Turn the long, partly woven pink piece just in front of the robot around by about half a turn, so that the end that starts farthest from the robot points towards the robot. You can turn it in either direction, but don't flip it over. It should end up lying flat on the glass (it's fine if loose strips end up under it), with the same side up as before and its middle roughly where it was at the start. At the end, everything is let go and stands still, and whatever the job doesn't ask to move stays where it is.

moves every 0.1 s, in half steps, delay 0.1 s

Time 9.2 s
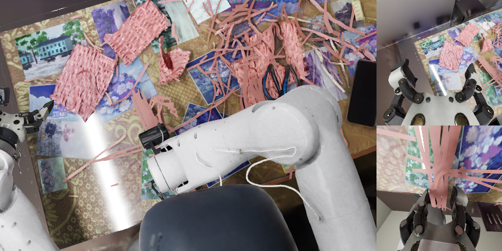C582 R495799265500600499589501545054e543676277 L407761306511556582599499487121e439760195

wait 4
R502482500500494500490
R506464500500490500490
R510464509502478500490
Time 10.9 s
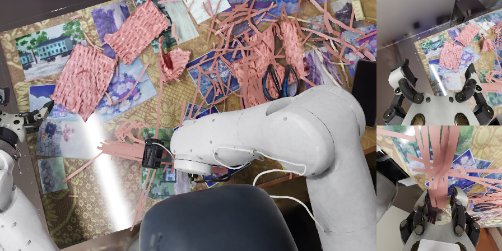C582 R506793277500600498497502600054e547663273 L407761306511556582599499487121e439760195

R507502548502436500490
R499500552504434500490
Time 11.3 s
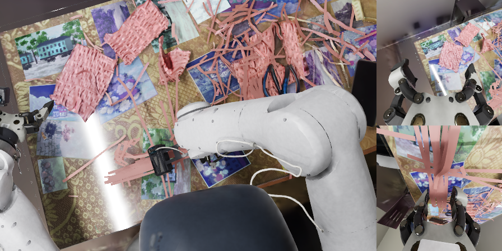C582 R507792285501600500454501589054e546664273 L407761306511556582599499487121e439760195

R480502543500436500490
R474502537500434502490
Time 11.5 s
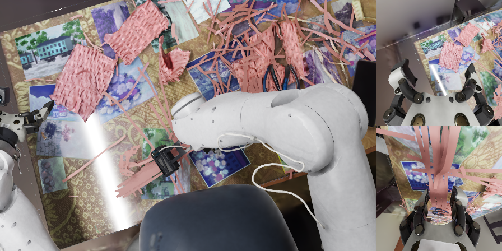C582 R505792290501600500434501575054e547665274 L407761306511556582599499487121e439760195

R472502537500434502490
R470504532500434500490e499532512
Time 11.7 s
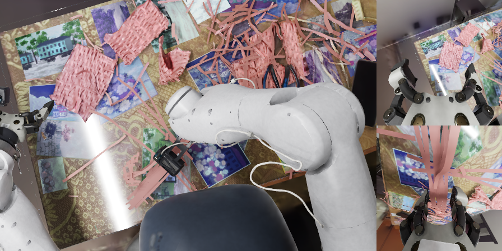C582 R502792293500600500417500556054e546667275 L407761306511556582599499487121e439760195

R464504530500434500490e495534512
R459504520498434500490
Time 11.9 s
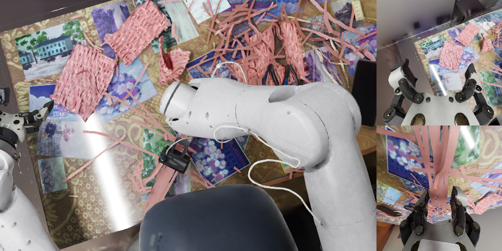C582 R499792296500600500406500534054e546670276 L407761306511556582599499487121e439760195

R459504518500436500490
R457504512500438500490
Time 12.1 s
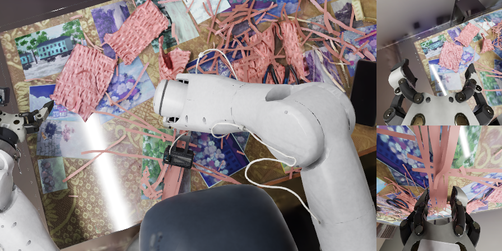C582 R495792298500600500401500511054e544672276 L407761306511556582599499487121e439760195

R460502508500440500490
R466510504502448498490
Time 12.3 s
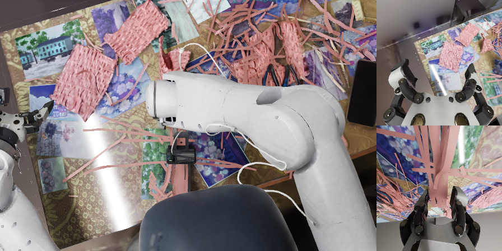C582 R490792299500600500401500488054e540673275 L407761306511556582599499487121e439760195

R470518502502452498490e480530499
R476536497500460498490e488546505
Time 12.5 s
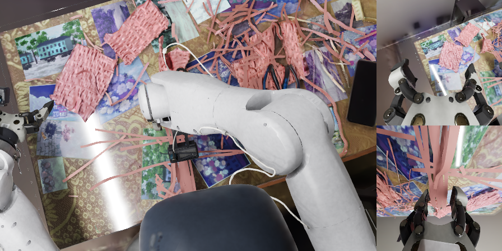C582 R488794299501600501404501470054e538676274 L407761306511556582599499487121e439760195

R474550495498470502490
R484560493498480500490
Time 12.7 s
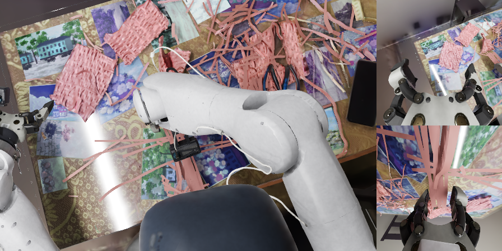C582 R485798299499600501408500460054e536680274 L407761306511556582599499487121e439760195

R492564496500486498490
R498556496500494498490
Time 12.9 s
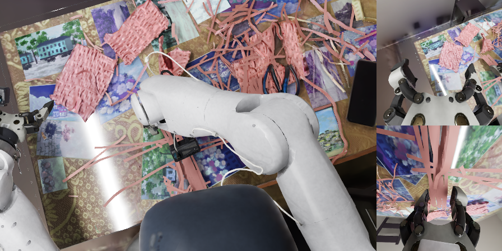C582 R484804299500600501410500456054e534685274 L407761306511556582599499487121e439760195

R500548496e504548506
R500534498e510538507
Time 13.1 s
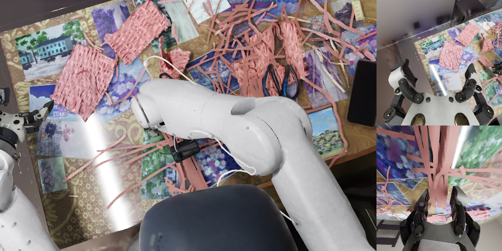C582 R484808299501600502411501454054e534690274 L407761306511556582599499487121e439760195

R500526496
R500514498
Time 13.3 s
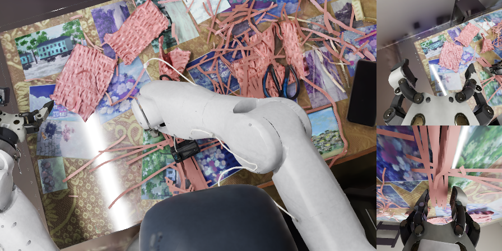C582 R484810299500600501411501455053e535692275 L407761306511556582599499487121e439760195

R502512496
R504510492
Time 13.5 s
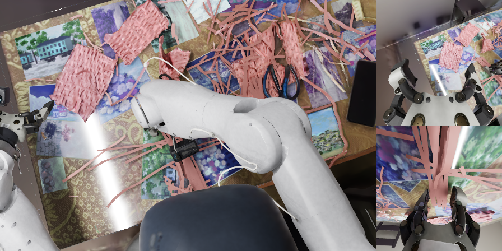C582 R484810300500600501410500456053e535693275 L407761306511556582599499487121e439760195

R504510492
R504510492
R504510492
R504510492
R504510492
R504510492
R504510492
R504510492
R504510492
R504510492
R504510492498498500520
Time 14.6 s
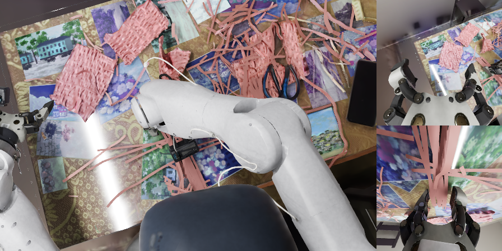C582 R484810300500600501410500456053e535693275 L407761306511556582599499487121e439760195

R504510492498498500520
R504510492498498498517
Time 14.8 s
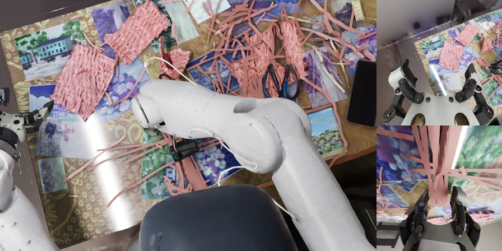C582 R484811299500600500411500455069e535693275 L407761306511556582599499487121e439760195

R504504498
hold
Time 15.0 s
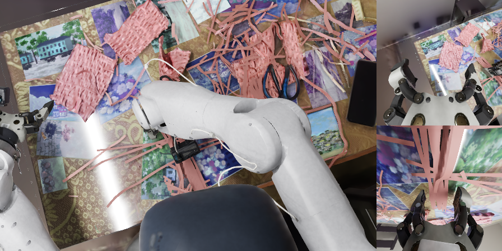C582 R484811298500600500411500455072e535693275 L407761306511556582599499487121e439760195

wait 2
R500478500
R500456500
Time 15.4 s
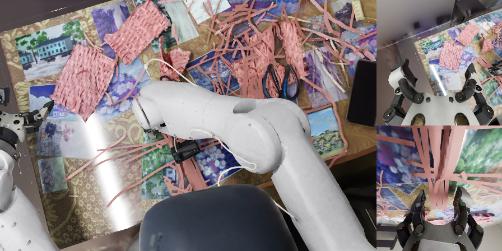C582 R484809298501600500411501454072e535691275 L407761306511556582599499487121e439760195

R498420502500500502528
R500396504500502502528
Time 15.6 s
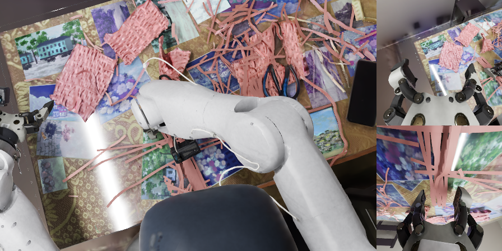C582 R484804298501600500411500454082e536686275 L407761306511556582599499487121e439760195

R498384506502502502539
R498384506502500500524
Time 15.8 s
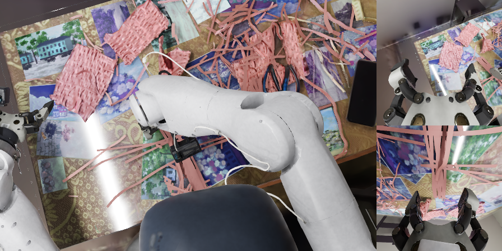C582 R484793298500600500411500455107e538678275 L407761306511556582599499487121e439760195

R498428504502500500514
R498472504e514486503
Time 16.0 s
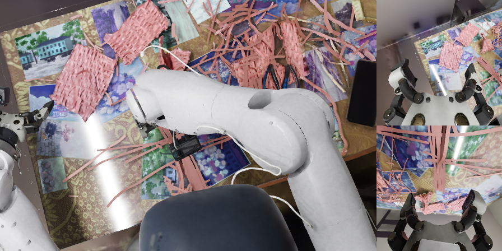C582 R484784299500600501411501455121e539673274 L407761306511556582599499487121e439760195

Re512504507
R498500496
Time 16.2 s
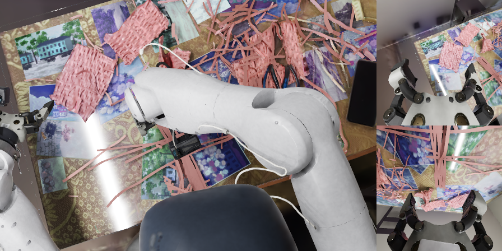C582 R484784299500600502411501455121e540672274 L407761306511556582599499487121e439760195

hold
hold
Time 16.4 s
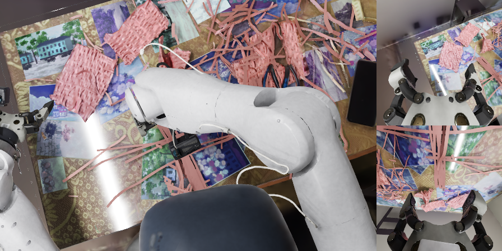C582 R484784299500600501411501455121e541672274 L407761306511556582599499487121e439760195

hold
hold
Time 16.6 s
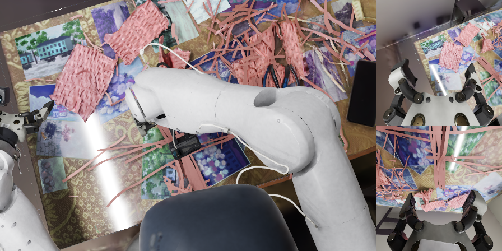C582 R484784299500600501411501455121e541672274 L407761306511556582599499487121e439760195

hold
hold
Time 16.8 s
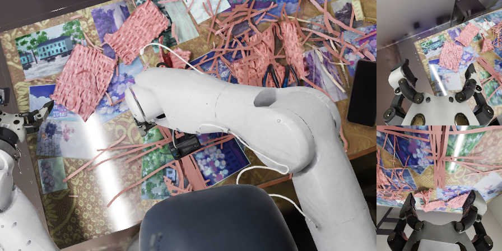C582 R484784299500600501411501455121e541672274 L407761306511556582599499487121e439760195

hold
hold
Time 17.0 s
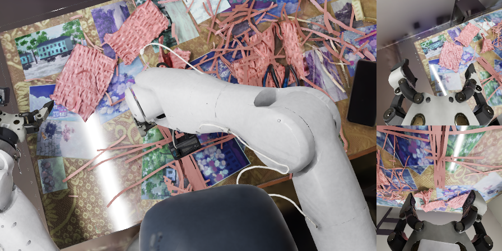C582 R484784299500600501411501455121e541672274 L407761306511556582599499487121e439760195

hold
hold
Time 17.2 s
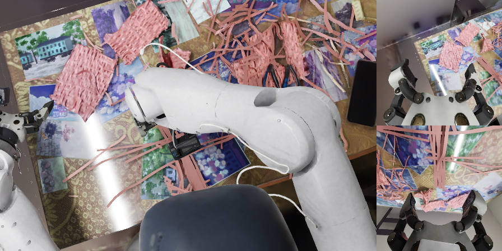C582 R484784299500600501411501455121e541672274 L407761306511556582599499487121e439760195

hold
hold
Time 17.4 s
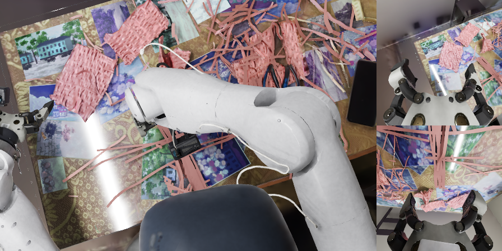C582 R484784299500600501411501455121e541672274 L407761306511556582599499487121e439760195

done
